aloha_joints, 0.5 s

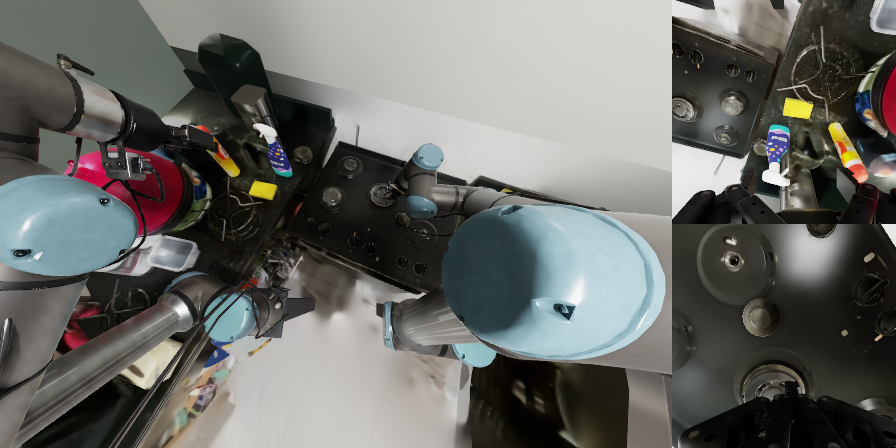R joints 87 -78 128 -148 -85 -32, 483 -176 134, 14 8 -99, -49 87 0, 0. L joints 72 -127 112 -103 -82 -16, 370 366 525, 49 -1 -87, 0 100 -1, 87. Camera 68 8 855, 36 7 -93, 7 -100 -4
[1.255, -2.220, 1.952, -1.794, -1.428, -0.278, 0.99, 1.516, -1.361, 2.238, -2.588, -1.482, -0.563, 0.00]

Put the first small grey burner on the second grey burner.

[1.255, -2.220, 1.952, -1.794, -1.428, -0.278, 1.00, 1.363, -1.303, 2.374, -2.763, -1.473, -0.725, 0.54]
